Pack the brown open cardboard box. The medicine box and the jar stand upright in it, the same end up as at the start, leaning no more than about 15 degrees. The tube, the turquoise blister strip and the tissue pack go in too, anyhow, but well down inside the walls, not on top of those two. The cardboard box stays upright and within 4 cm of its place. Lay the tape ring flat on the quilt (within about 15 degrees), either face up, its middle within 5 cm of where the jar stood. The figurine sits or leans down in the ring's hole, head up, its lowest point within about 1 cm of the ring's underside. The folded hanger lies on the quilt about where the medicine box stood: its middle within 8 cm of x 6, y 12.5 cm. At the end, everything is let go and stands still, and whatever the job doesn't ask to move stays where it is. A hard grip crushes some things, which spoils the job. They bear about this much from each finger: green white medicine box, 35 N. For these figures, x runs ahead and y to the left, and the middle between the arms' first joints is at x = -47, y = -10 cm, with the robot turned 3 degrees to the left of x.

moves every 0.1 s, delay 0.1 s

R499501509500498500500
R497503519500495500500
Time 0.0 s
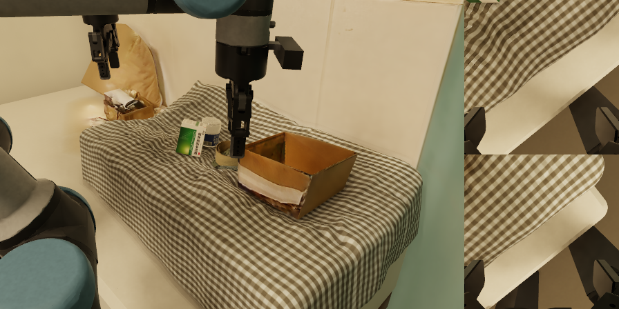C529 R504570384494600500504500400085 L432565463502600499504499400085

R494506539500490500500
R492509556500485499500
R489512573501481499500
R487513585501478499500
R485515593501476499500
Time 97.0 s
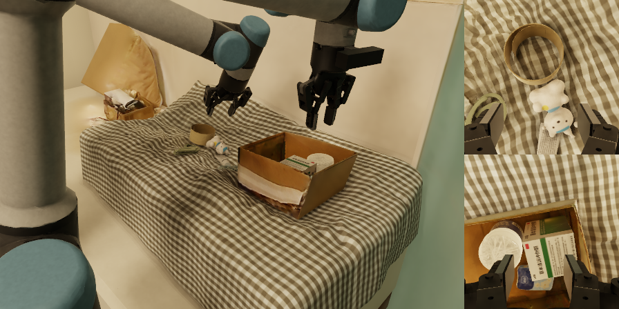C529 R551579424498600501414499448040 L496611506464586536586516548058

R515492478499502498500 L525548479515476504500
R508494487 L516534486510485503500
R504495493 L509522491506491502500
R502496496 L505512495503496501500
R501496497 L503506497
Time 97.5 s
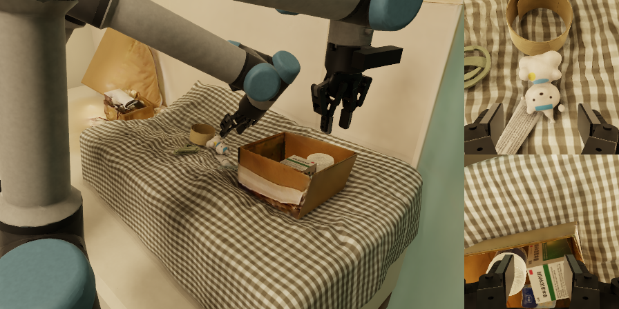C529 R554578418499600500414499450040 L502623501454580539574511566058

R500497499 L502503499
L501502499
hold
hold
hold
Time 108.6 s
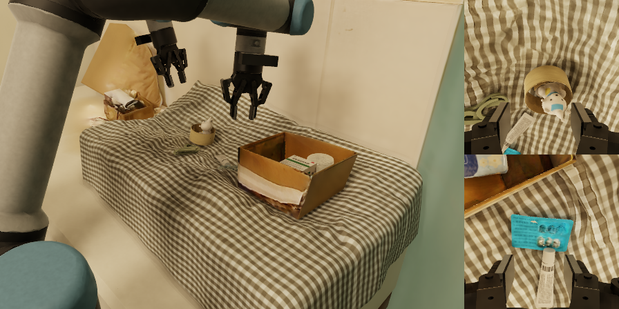C529 R507602481490597480405485474040 L460594536524595481557502582048

R472568538494506502500 L501498500
R478557530495505502500
R485540520497503501500
R490526512
R494515506
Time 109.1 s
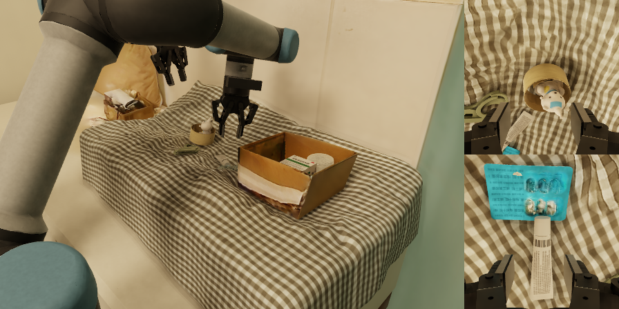C529 R501618490487596476404482480040 L460593536524595482557501582048

R496509503
R497506502
R497505501
R497504501
R498503500
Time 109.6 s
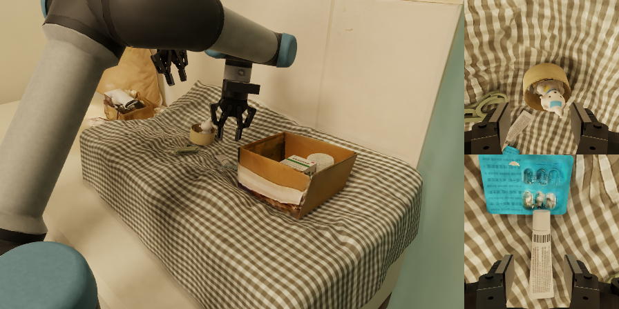C529 R500621491487596476404482481040 L460593536525595481557501582048

hold
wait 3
R499508497
R498517495
R496529492499500500500
R495538490
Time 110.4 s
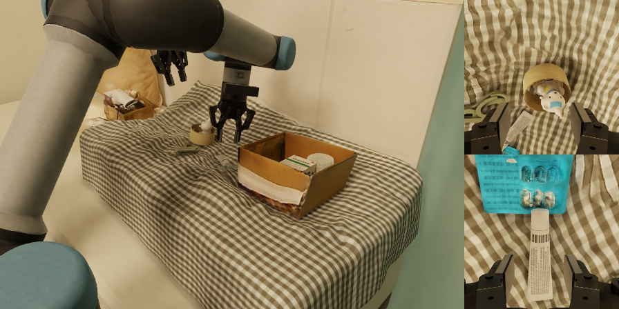C529 R500623491487596476404482481040 L460593536524595481557501582048

R495540489
R495540489
R495535490
R496531491
R497522493
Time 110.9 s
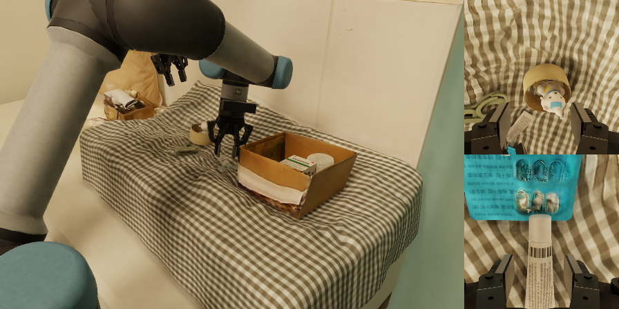C529 R498635488486596475404481481040 L460593536524595481557501582048

R498514495
R499508497
R500504498
R500502498
R500501499
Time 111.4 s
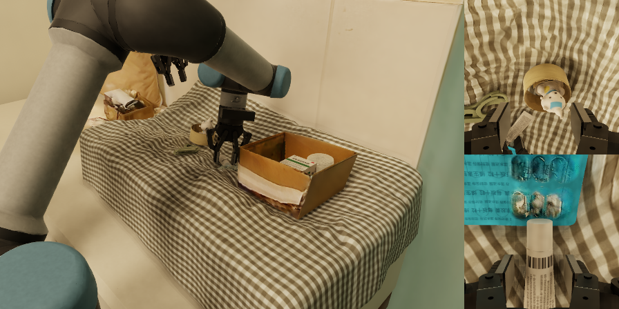C529 R497638487486596475404481481040 L460593536524595481557501582048

hold
hold
hold
R500500500500500500460
R500500500500500500460
R500500500500500500460
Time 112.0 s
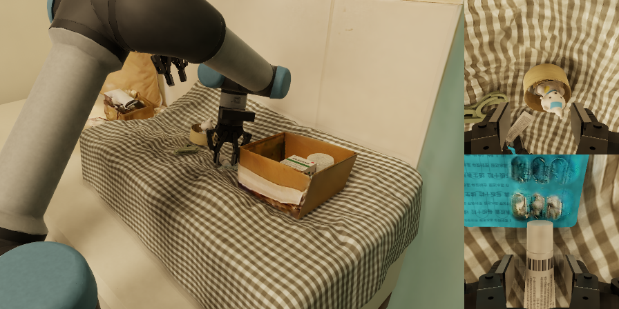C529 R497638487487596475404481481040 L460593536524595481557501582048

hold
R500500500500500500472
R500500500500500500481
R500500500500500500481
R500500500500500500481
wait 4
R501490502
R501480504
R503460504
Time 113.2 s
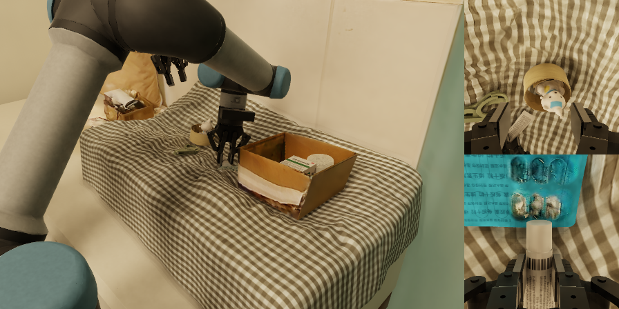C529 R497638487486596474404481481020 L460593536524595481557501582048

R505440505501502499490
R512423497503507496490
R518411489504512493490
R525406479506517491490
R531404471507520490490
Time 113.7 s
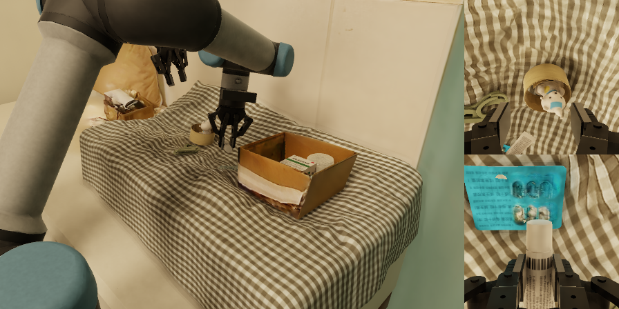C529 R500619486488596476402484487020 L460593536524595481557501582048

R540415460507522489490
R549426451508523488490
R559446442507523488490
R566463436507523488490
R567477435507521489490
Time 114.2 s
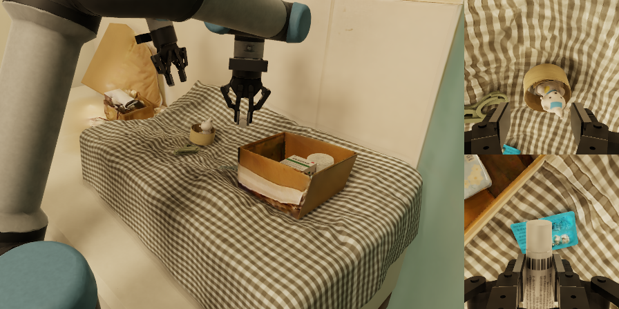C529 R514598473495599485400496509020 L460593536524595481557501582048

R566486436507520490490
R555491447506516492490
R545494457505513493490
R530495471503508495490
R519496482502505497490
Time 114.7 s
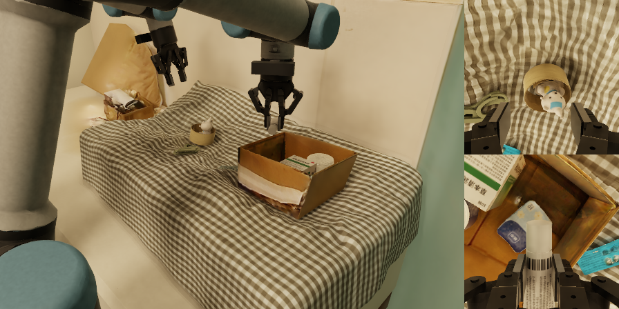C529 R531596457501600491403503526020 L460593536524595481557501582048

R510496490501503498490
R506496495
R503496497
R502495498
R501496499
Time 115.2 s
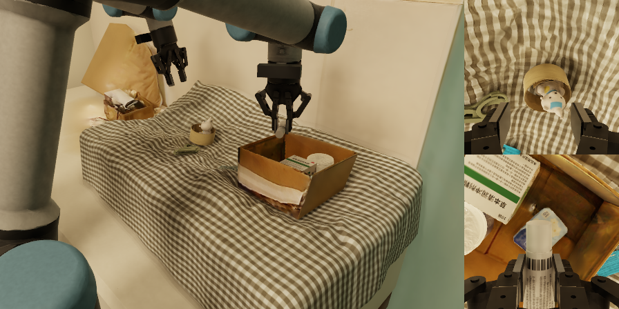C529 R533596454502600491404505528020 L460593536524595481557501582048

R501497500
R500498500
hold
hold
hold
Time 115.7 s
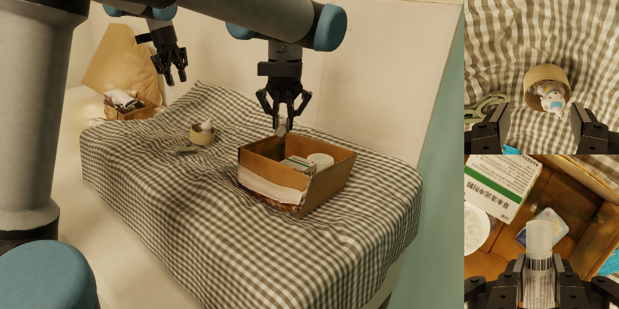C529 R533595454503600492404505529020 L460593536524595481557501582048

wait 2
R500509500
R500518499
R501534498
R501549496
R502560495
R502567494
R502562495
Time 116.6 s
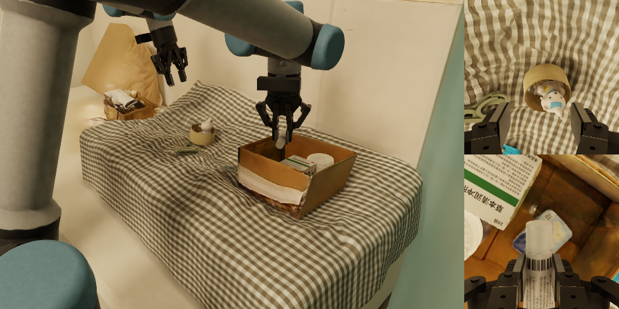C529 R534606453503600492404505529020 L460593536524595481557501582048

R501556495
R501545496
R501537497
R501526497
R500518498
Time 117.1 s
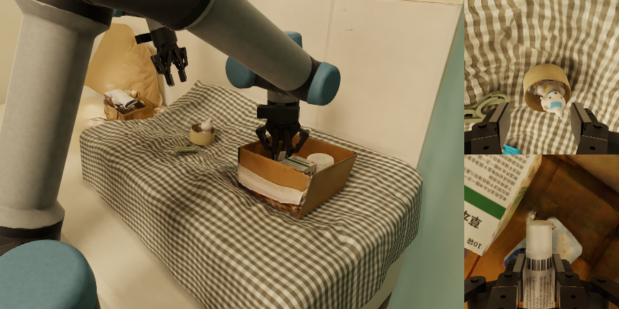C529 R534620452503600492404505529020 L460593536524595481557501582048

R500512499
R500508499
R500506499
R500504499
R500504499
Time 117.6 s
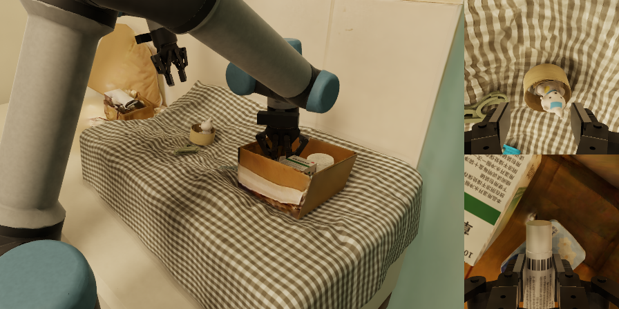C529 R534622452503600492404505529020 L460593536524595481557501582048

R500502499
hold
hold
hold
hold
R500488501500500500533
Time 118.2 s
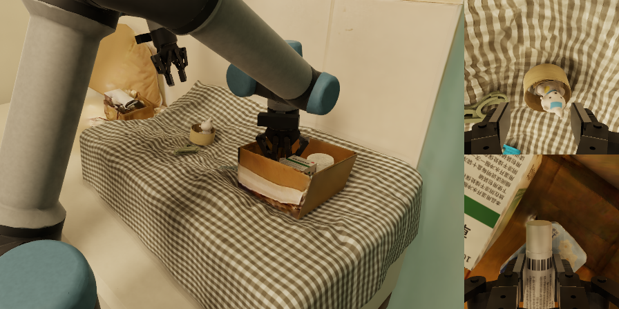C529 R534623452503600492404505529020 L460593536524595481557501582048

R499477502500500500533
R499455504500500500533
R499435507501500499533
R493425514499503499525
R487420521498505498511
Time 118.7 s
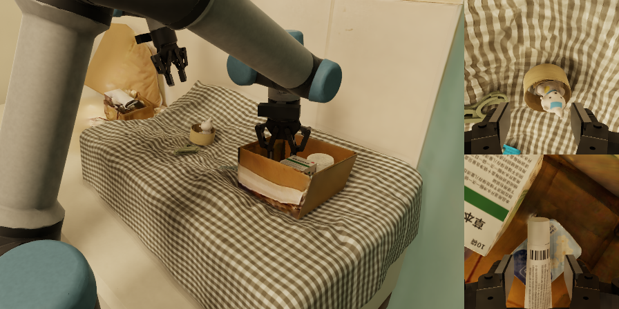C529 R534613452502600491404505529052 L460593536524595481557501582048

R473433534492518494500
R462447546487530491500
R452469556482541488500
R445488562478548486500
R447516559476552484500
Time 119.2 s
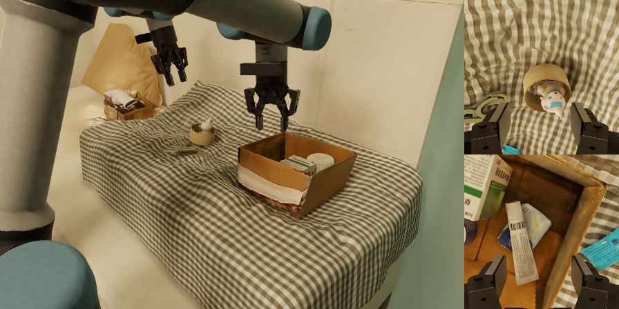C529 R524598464504597478416516552052 L460593536524595481557501582048

R451539554475553484500
R459558545475552484500
R465571538476550484500
R473565529480542487500
R479557522484534489500
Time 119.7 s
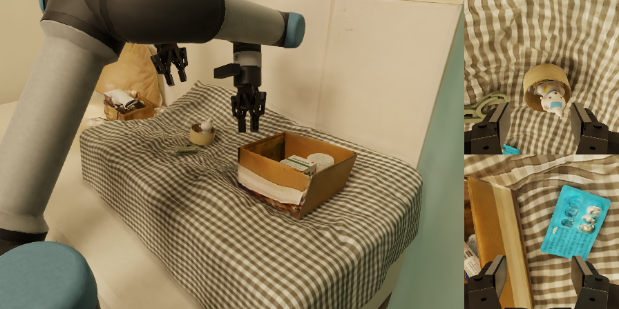C529 R512612479499588452457543579052 L460593536524595481557501582048

R486539515489523493500
R491524509494514495500
R494512506497507498500
R496505504499503499500
R497502503
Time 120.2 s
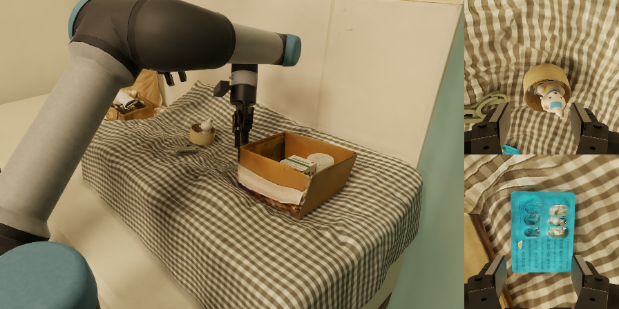C529 R509622482495583445476553581052 L460593536524595481557501582048

R498501502
R498500502
hold
hold
hold
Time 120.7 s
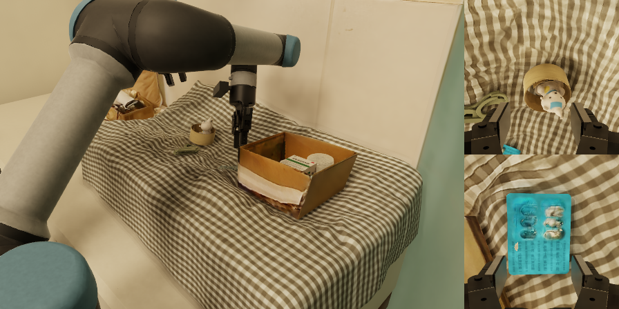C529 R508622482495583445476553582052 L460593536524595481557501582048

hold
hold
hold
R502507495500500500527
R503515490500500500527
R503525483500500499527
